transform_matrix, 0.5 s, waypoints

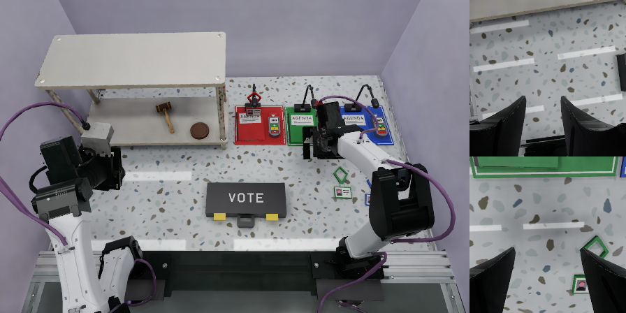R 336 -263 70, 47 -6 -88, -2 -100 5, 75. L 193 321 244, 74 -9 -67, -13 -99 0, 43. Camera -176 -5 964, 49 2 -87, 0 -100 -2
right matrix: 0.880 -0.018 0.474 0.336 0.010 -0.998 -0.055 -0.263 0.474 0.053 -0.879 0.070; gripper: 0.075
left matrix: 0.665 -0.128 0.736 0.193 -0.088 -0.992 -0.093 0.321 0.741 -0.003 -0.671 0.244; gripper: 0.043

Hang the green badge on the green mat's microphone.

right matrix: 0.982 0.029 0.189 0.279 0.037 -0.999 -0.035 -0.314 0.188 0.041 -0.981 0.065; gripper: 0.076
left matrix: 0.665 -0.128 0.736 0.193 -0.089 -0.992 -0.093 0.321 0.742 -0.004 -0.671 0.244
